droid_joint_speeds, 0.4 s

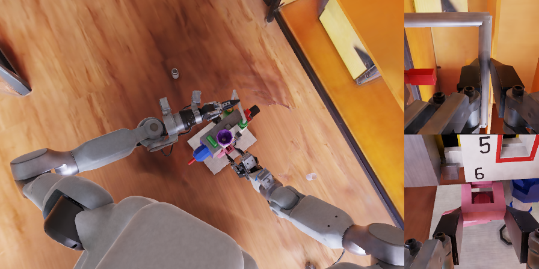R joints -3 49 -98 91 56 19 7, 359 5 149, 32 77 -55, 92 -39 -1, 36. L joints 67 -46 5 -100 -120 7 21, 476 61 359, 74 -68 0, 0 1 100, 10. Camera 122 3 1427, 19 10 -98, 46 -89 0

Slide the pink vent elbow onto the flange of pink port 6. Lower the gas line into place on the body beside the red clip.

[0.11, -0.02, -0.03, 0.14, 0.06, -0.28, 0.04, 1.00, -0.01, -0.02, 0.02, 0.05, 0.02, 0.01, 0.03, 1.00]
